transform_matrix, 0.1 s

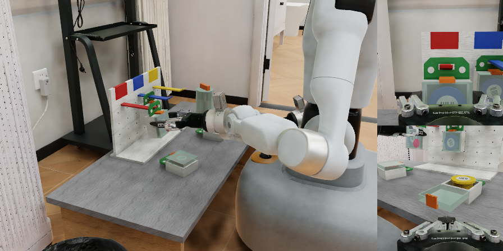R 288 -145 276, 81 51 -29, 54 -84 0, 0. L 534 132 413, 99 -1 -13, -1 -100 0, 76. Camera -23 1165 877, 36 -85 -38, -92 -39 0
right matrix: 0.244 0.536 0.808 0.288 0.159 -0.844 0.512 -0.145 0.957 0.003 -0.291 0.276; gripper: 0.000
left matrix: 0.125 -0.005 0.992 0.534 0.003 -1.000 -0.006 0.132 0.992 0.004 -0.125 0.413; gripper: 0.076

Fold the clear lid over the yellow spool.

right matrix: 0.244 0.536 0.808 0.301 0.161 -0.844 0.511 -0.138 0.956 0.006 -0.292 0.274
left matrix: 0.125 -0.006 0.992 0.525 0.000 -1.000 -0.006 0.133 0.992 0.001 -0.125 0.416; gripper: 0.062
